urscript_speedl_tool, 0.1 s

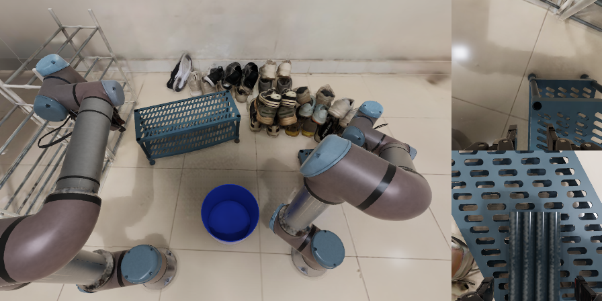R 535 876 559, 1 100 0, -45 1 -89, 88. L -444 651 566, 23 97 9, -30 -1 95, 36. Camera 1000, -2 83 56, 100 2 0

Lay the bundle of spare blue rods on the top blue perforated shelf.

speedl(in_tool([-0.001, 0.002, 0.072, 0.00, 0.00, 0.00]), a=5) # right
rq_move(0) # right
speedl(in_tool([0.000, 0.000, 0.000, 0.00, 0.00, 0.00]), a=5) # left
rq_move(152) # left
